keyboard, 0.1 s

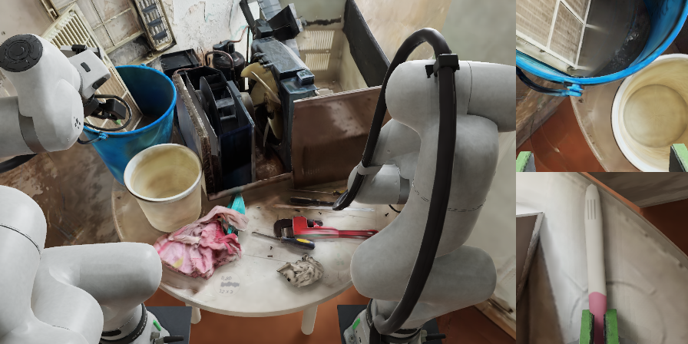R 359 1067 813, 4 95 30, 56 22 -80, 11. L -362 690 723, -2 87 49, 100 3 -2, 91. Camera 1083, 0 77 64, 100 0 0

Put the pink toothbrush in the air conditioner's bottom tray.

R> a2 r8 s8 k2 e1 j1 x11
